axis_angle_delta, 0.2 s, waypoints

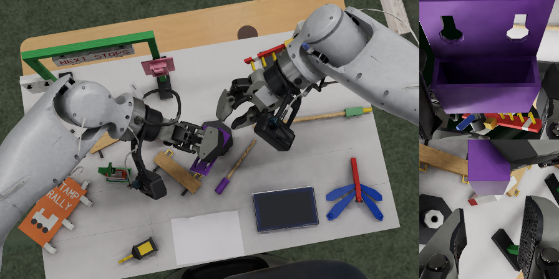R 419 -41 239, -31 77 -55, 55 62 56, 37. L 380 4 227, -33 -77 -54, 33 44 -83, 70. Camera 225 27 1186, 17 -3 -99, -17 -98 0

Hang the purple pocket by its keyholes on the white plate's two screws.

right position: 0.4 -0.7 0.2; rotation: -0.71 -0.03 -0.70 0.6; gripper: 3.7
left rotation: -0.52 0.81 -0.27 0.1; gripper: 4.4
